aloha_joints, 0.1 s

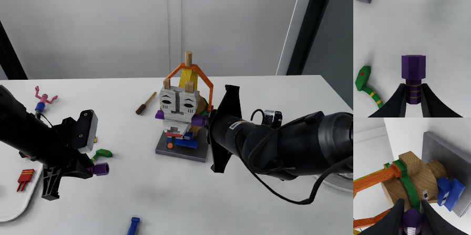R joints 37 97 -42 43 -26 79, 386 -93 127, 84 23 -49, -53 17 -83, 15. L joints -7 96 -50 -39 38 110, 314 171 65, 20 -37 -90, -98 -7 -19, 15. Camera -2 -21 470, 76 1 -65, 0 -100 -1
[-0.124, 1.678, -0.865, -0.677, 0.659, 1.924, 0.15, 0.649, 1.694, -0.739, 0.750, -0.457, 1.379, 0.15]

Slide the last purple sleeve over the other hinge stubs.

[-0.196, 1.680, -0.985, -0.619, 0.605, 1.924, 0.00, 0.658, 1.694, -0.748, 0.745, -0.449, 1.381, 0.00]
